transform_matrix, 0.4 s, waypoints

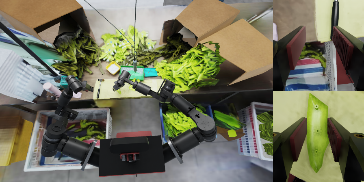R 509 125 24, 30 18 -94, 50 -87 -1, 30. L 455 356 134, 18 -2 -98, -14 -99 0, 40. Camera -37 -30 1279, 37 -2 -93, -6 -100 0
right matrix: 0.815 0.499 0.296 0.509 0.466 -0.867 0.179 0.125 0.345 -0.008 -0.938 0.024; gripper: 0.030
left matrix: 0.974 -0.139 0.176 0.455 -0.137 -0.990 -0.023 0.356 0.178 -0.002 -0.984 0.134; gripper: 0.040

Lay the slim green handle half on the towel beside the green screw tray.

right matrix: 0.818 0.494 0.295 0.510 0.463 -0.869 0.172 0.123 0.341 -0.004 -0.940 0.021; gripper: 0.055
left gripper: 0.041
